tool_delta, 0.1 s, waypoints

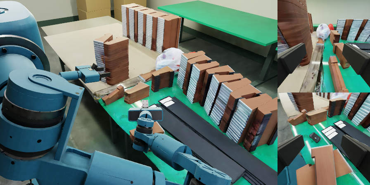R 33 647 762, 3 54 84, 100 -3 -1, 72. L -201 615 1079, 79 21 57, 59 -1 -81, 72. Camera 801, 0 58 82, 100 0 0

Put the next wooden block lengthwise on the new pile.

R528493611483500506500 L500500500501500500500
